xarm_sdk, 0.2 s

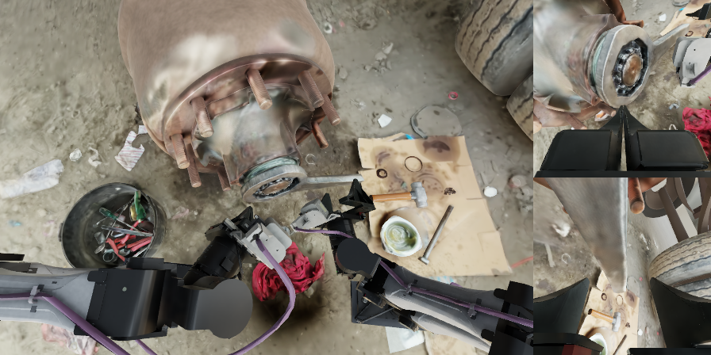R 251 -140 440, 97 20 -12, 22 -60 77, 87. L 151 62 586, 85 -40 -36, -53 -71 -47, 0. Camera 58 -1 1042, 33 7 -94, 9 -99 -4
right.set_servo_cartesian([251.3, -139.6, 440.4, 98.8, -38.9, 96.3])
right.set_gripper_position(850)
left.set_servo_cartesian([151.2, 61.7, 585.5, -127.6, -54.0, -83.1])
left.set_gripper_position(0)

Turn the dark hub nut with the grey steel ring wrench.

right.set_servo_cartesian([274.0, -130.9, 428.5, 100.2, -35.8, 99.4])
left.set_servo_cartesian([163.8, 67.3, 582.8, -127.9, -52.5, -84.0])
